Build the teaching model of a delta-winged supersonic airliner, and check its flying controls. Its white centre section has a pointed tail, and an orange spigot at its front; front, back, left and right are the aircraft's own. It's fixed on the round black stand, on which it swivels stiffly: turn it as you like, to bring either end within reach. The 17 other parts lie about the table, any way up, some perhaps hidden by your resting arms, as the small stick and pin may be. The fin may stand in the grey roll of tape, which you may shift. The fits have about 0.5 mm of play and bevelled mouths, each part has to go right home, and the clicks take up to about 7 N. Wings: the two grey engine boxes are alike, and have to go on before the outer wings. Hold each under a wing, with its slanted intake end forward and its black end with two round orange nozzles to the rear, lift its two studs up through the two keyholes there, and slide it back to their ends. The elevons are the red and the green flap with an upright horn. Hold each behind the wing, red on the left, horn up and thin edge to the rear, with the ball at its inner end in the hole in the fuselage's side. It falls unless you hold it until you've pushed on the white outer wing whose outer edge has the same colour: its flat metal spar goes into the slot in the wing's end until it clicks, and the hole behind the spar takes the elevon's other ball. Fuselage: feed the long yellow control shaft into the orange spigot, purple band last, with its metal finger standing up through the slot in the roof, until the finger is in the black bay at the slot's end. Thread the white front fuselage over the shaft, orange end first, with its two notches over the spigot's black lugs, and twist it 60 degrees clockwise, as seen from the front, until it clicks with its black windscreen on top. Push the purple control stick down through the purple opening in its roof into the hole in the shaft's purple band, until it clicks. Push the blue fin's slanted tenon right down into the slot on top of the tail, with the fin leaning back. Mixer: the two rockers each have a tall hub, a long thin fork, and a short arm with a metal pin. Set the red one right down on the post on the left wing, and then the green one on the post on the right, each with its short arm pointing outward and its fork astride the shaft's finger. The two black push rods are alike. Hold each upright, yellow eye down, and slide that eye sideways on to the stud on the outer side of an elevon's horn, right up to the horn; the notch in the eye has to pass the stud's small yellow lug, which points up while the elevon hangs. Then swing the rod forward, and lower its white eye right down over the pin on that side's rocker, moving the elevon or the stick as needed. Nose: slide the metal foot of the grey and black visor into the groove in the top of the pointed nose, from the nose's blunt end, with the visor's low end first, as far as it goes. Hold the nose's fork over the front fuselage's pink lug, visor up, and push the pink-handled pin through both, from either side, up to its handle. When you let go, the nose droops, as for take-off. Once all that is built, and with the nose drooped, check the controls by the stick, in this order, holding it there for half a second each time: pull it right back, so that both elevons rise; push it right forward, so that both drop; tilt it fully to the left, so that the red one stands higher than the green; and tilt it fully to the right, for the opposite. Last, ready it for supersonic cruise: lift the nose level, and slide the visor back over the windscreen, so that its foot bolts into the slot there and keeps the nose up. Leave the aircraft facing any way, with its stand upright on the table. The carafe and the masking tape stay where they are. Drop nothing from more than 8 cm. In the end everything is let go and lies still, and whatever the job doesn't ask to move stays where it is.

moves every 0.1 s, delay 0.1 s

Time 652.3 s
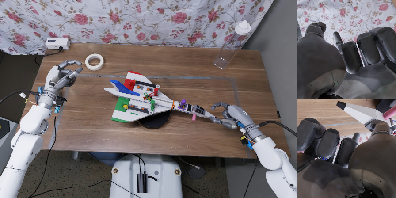C565 R577693321435572525468505405034e612653183 L430651356594498533469525592020e387660213

hold
hold
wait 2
R497498502e500500502
R489494508499499498500e502501508
R477487515498497496500e505501517
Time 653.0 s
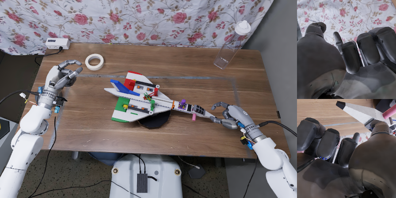C565 R577692322436573524468503405031e613653186 L430651356594498533469525592020e387660213

R466479519498496495500e507500526
R460473520499495494500e509499531
R457470517499495492500e509497534
R458468513498496491500e509494536
R462468508498497492500e509492535
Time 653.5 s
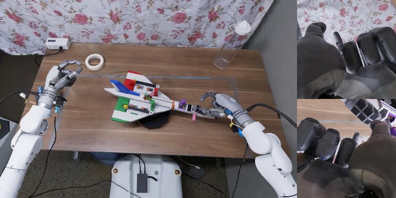C565 R560682329444581516473501404031e616652197 L430651356594498533469525592020e387660213

R468470503499497492500e508490531
R474475499500498493500e507490526
R481480498500499495500e505491520
R488488498500499496500e503494513
R495494499e501497506
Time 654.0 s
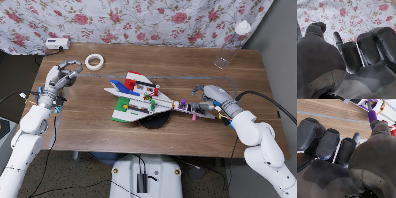C565 R550672330452587513475501403031e619648208 L430651356594498533469525592020e387660213

R498498500
hold
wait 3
R499500500e500500501
R497499500e500499503
R496499499e501499503
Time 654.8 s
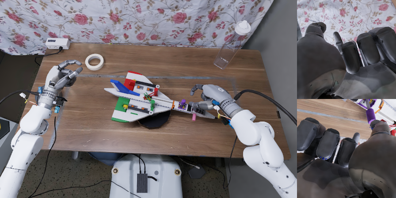C565 R549672330453587513476501403031e620648210 L430651356594498533469525592020e387660213

R497499499e500499502
hold
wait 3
R497505501
R494511502
R493513501
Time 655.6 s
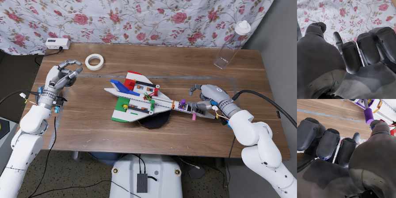C565 R547673330452587513476502403031e620648210 L430651356594498533469525592020e387660213

R495511501
R498506501
R500502501
hold
hold
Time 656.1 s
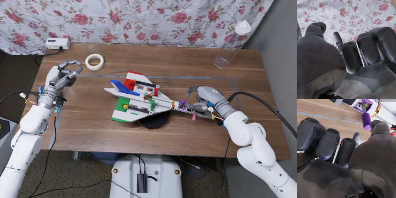C565 R545676330452587513476501403031e619648211 L430651356594498533469525592020e387660213

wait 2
R498506501501499499500
R495511501502498499500
R493513500
R494512499500498500500
R495510500
R496508501
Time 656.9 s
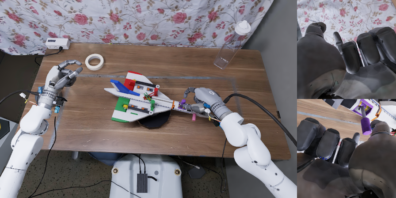C565 R543680331453587514478504402031e619649212 L430651356594498533469525592020e387660213

R496506500
R496505500
R496505501
R497505501
R498503500500499500470
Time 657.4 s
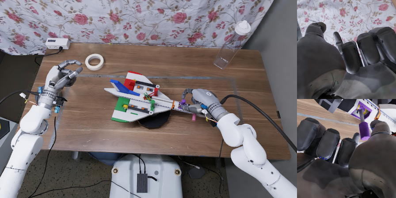C565 R542683331453587513479504402031e619650212 L430651356594498533469525592020e387660213

R499501500500500500470
R500500500500500500490
R500500500500500500490
R499499500501500500490
hold
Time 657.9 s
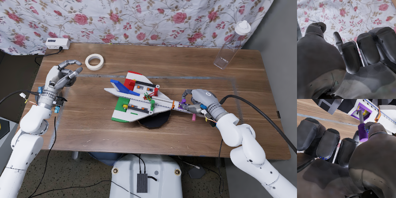C565 R542684331453587514479504402012e619650213 L430651356594498533469525592020e387660213

hold
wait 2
R497500501499500500490
R494501502498500500490
R492501503497500500490
R495501502
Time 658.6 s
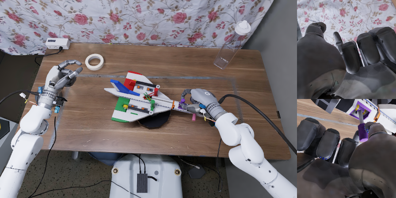C565 R540684332453588512478502402012e618650215 L430651356594498533469525592020e387660213

R495501502
R494501502
R495501501
R497501500
R498501499
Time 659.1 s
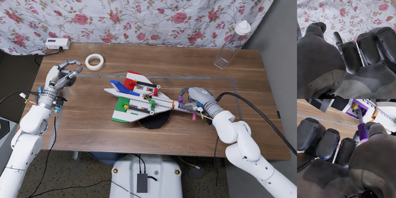C565 R538684333454588512478502402012e618650217 L430651356594498533469525592020e387660213

R498501499
R498501499
R498501499
R498501499
R498501499
R498501499
R498501499
R498501499
R498501499
R498501499
R498501499
R498501499
R503501498498500501490
R508501498
R512501497
R513502496
R510502497
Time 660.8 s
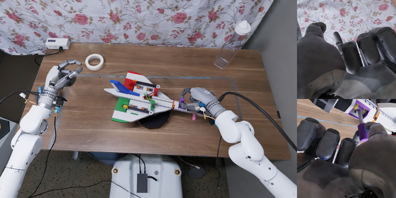C565 R541683332452587511478500402012e619650215 L430651356594498533469525592020e387660213

R508502497
R508501497
R509501497
R507501498
R507501498500500499490
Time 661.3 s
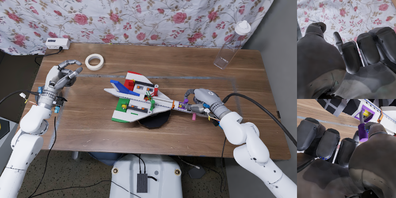C565 R545684331452587511478500402012e619649212 L430651356594498533469525592020e387660213

R507501498
R506501499
R504501499
R502501500
hold
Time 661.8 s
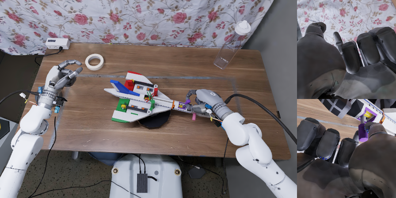C565 R546684330453588511478501402012e619648210 L430651356594498533469525592020e387660213

hold
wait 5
R502501499
R504500499
R504500499
R503501500
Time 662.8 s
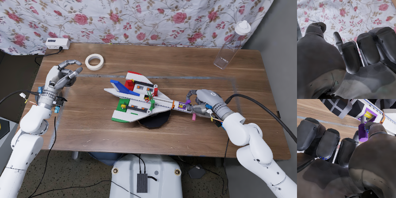C565 R547684330453588511479501402012e619648210 L430651356594498533469525592020e387660213

R503501500
R503500500
R503500501
R503501501
R503501501
R503500501
R503500501
R503500501
R503500501
R503501501
R503500501
R503500501
R498501502
R493501504
R491501506493500502490
R491501509487500504490
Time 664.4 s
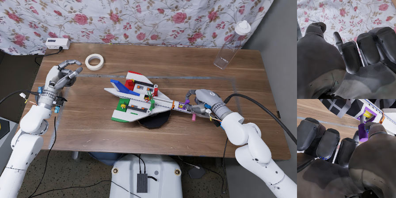C565 R545684331452587508478497402012e619648214 L430651356594498533469525592020e387660213

R492500511484500504490
R491500510485500504490
R493500507491499502490
R495501506490499502490
R497502507486500504490
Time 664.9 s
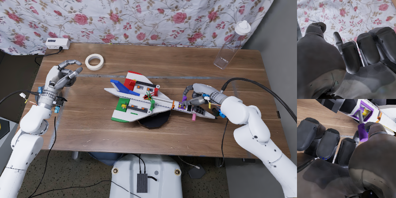C565 R543684335448584488479473406012e618647229 L430651356594498533469525592020e387660213

R497501506490500503490
R497501506490500503490
R498503506487500503490
R499503506487500503490
R498502505490500503490
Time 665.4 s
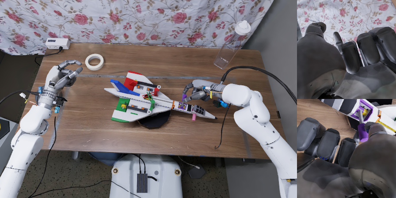C565 R544685337443577470481452414012e615646239 L430651356594498533469525592020e387660213

R497502503495500502490
R497501502
R497501501
R497501500
R497501500
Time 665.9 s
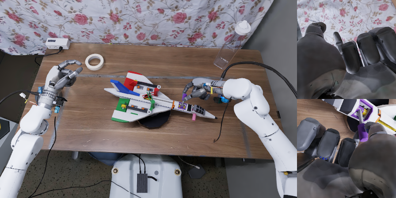C565 R544686338442574467481448417012e615645241 L430651356594498533468525592020e387660213

R497501500
R497501500
R497501500
R497501500
R497501500
R497501500
R497501500
R497501500
R497501500
R498500498506500499490
R498499495512500498490
R499498492515500497490
R500498492516500496490
R499499491516499495490
R499499491516499496490
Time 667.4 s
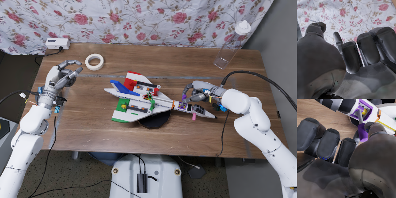C565 R543684335446583486479471407012e618647230 L430651356594498533468525592020e387660213

R499500491516500496490
R499500491517501496490
R499500491517500496490
R499501491516500496490
R499501491515500496490
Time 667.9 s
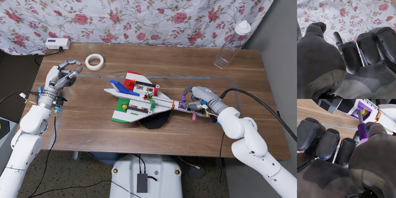C565 R542684332453588511479501402012e619648215 L430651356594498533468525592020e387660213

R499502491516500497490
R499502491516500497490
R499503490515501497490
R499503490515501497490
R499504491516500497490
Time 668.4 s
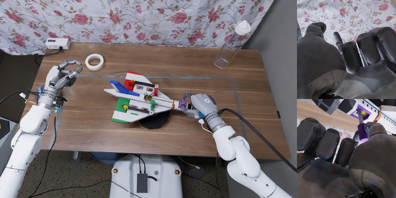C565 R541684328459584536480530407012e619649203 L430651356594498533468525592020e387660213

R498504491516500497490
R498504492515500497490
R498504493512500498490
R499503494509500498490
R499502497505500499490
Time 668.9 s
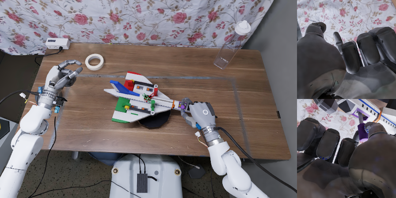C565 R541685325464575555483553417012e617650197 L430651356594498533468525592020e387660213

R499501498
hold
hold
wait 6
R499500500500500501515
R499500500500500501515
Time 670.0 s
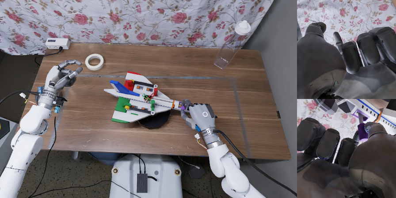C565 R541685325464574556483554418012e617651196 L430651356594498533468525592020e387660213

R499500500500500500513
hold
hold
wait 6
R503495496
R506490492
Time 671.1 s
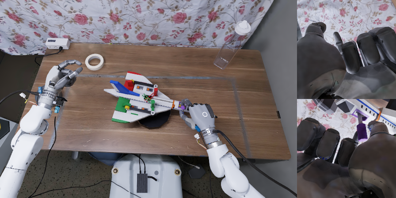C565 R541685325464574556482554418022e617650195 L430651356594498533468525592020e387660213

R508485488
R509482486
R507486489
R506491492
R503496495
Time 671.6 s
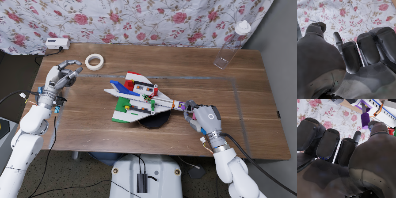C565 R544678320464574556483554418022e619644190 L430651356594498533468525592020e387660213

R502498498
hold
hold
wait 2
R504504502497500501500e499501499
R512513507492501503500e498504499
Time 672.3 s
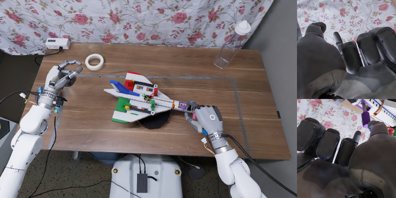C565 R544679319463575555483552416022e618644188 L430651356594498533468525592020e387660213

R524519513487502505500e497507499
R533517516484501508500e495510499
R537506516484500511500e494512499
R538493514487500513500e494513500
R535481511491500513500e494512500
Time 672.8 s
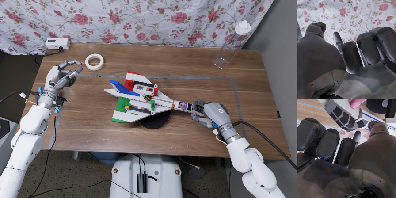C565 R556686323448580531477521405022e616648187 L430651356594498533468525592020e387660213

R529477508495499511500e495510500
R520481506498499507500e497506501
R510490504e499503501
R504496502
hold
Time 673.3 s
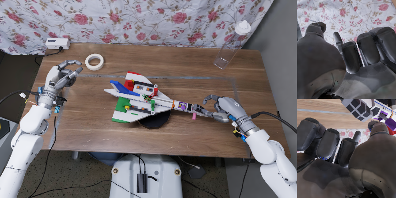C565 R564680324439575525477514404022e615651188 L430651356594498533468525592020e387660213

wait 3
R506502502497500503500e500502504
R517505504491498508500e500506512
R522504505490498509500e500507515
R516500506496500505500e500504509
R505499503
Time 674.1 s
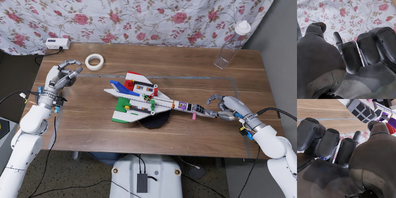C565 R570682325431571516478501402022e615653191 L430651356594498533468525592021e387660213

R500500501
hold
hold
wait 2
R496504501500500500518
R491509502499500499518
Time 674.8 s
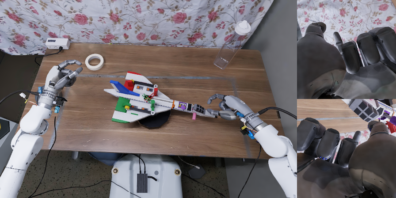C565 R570682326431570517478502403031e615653192 L430651356594498533468525592021e387660213

R490510501499500499509
R491508501
R495504501
R498502500
hold
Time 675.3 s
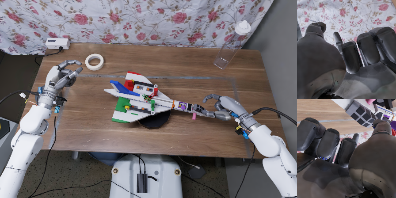C565 R567685326431571516478501403039e614654193 L430651356594498533468525592021e387660213

hold
R496505501
R492509502
R493508501
R494507501
R494506501
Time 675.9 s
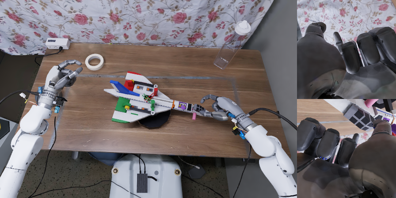C565 R564688327432571517478501403039e614655193 L430651356594498533468525592021e387660213

R494507501
R494506501
R496505501
R496505501
R495505501
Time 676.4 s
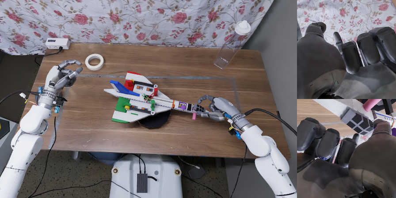C565 R562690327432571516478501402039e614656194 L430651356594498533468525592021e387660213

R496504501
R498502500501500500460
R500501500501500500460
R500501500500500500478
R500501500500500500478
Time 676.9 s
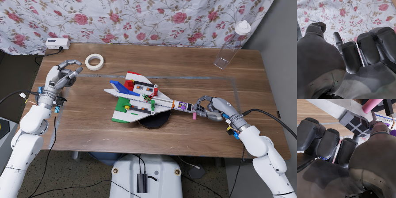C565 R561691327432571517478502402025e614656195 L430651356594498533468525592021e387660213

R500501500500500500478
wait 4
R499500500499500495490
R497500501498500490490
R496499500497500488490
R496499500497500487490
R496499500498499488490
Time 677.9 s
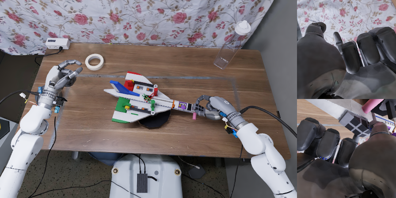C565 R559691328443581515478502403025e616653197 L430651356594498533468525592021e387660213

R496499500498499490490
R498499500499500494490
hold
hold
hold
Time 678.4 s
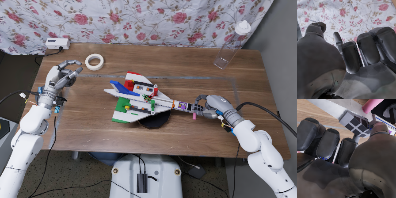C565 R559691328451586513478502402025e618649199 L430651356594498533468525592021e387660213

hold
R499500500
R498500500500500501490
R496500500
R495500501
R494500501
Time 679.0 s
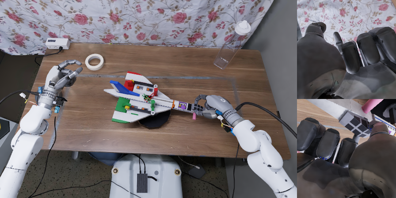C565 R558691328450586513478502402025e618650200 L430651356594498533468525592021e387660213

R494500501
R493500501
R493500501
R492499501
R493499501
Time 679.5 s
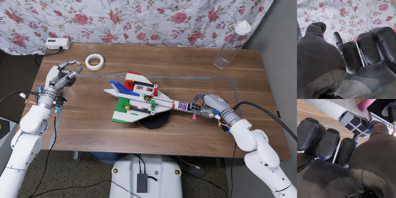C565 R555691329450586513478502403025e618650201 L430651356594498533468525592021e387660213

R495500500
R498500500
R498500500
R498500500
R498500499
R498500499
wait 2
R498500499500500500515
R498500499500500500515
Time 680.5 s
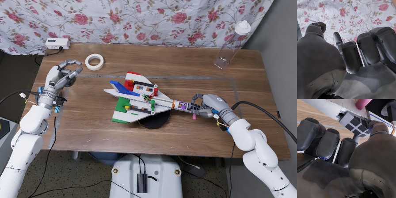C565 R555691329450586513478502403025e618650202 L430651356594498533468525592021e387660213

R498500499500499501514
hold
R502500501
hold
hold
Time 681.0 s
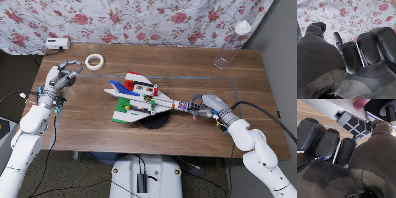C565 R554691329450585513478502402035e618650201 L430651356594498533468525592021e387660213

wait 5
R505492499
R510484498
R517474497
R521470496
R531468495
R539469493
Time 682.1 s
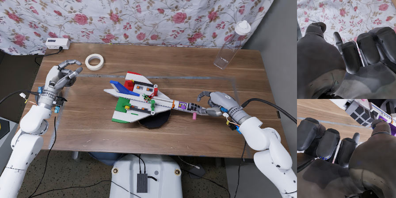C565 R562679326449585512480501402035e619648198 L430651356594498533468525592021e387660213

R540474493
R536478493
R525485494
R518490496
R508496497
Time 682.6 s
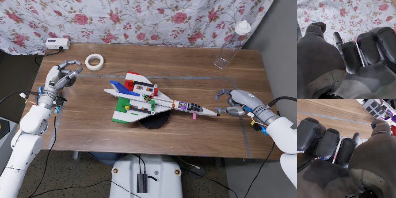C565 R576670323449585513479502402035e618647193 L430651356594498533468525592021e387660213

R503499499
hold
hold
hold
hold
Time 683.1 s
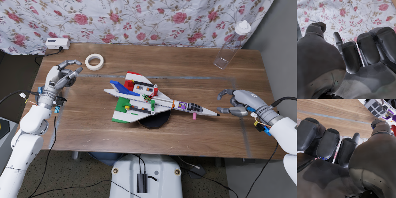C565 R577670323449585513478502402035e618647192 L430651356594498533468525592021e387660213

hold
hold
hold
hold
hold
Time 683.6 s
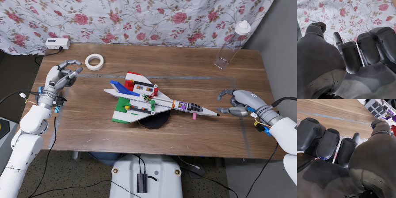C565 R577670323449585513478502402035e618647192 L430651356594498533468525592021e387660213

hold
hold
hold
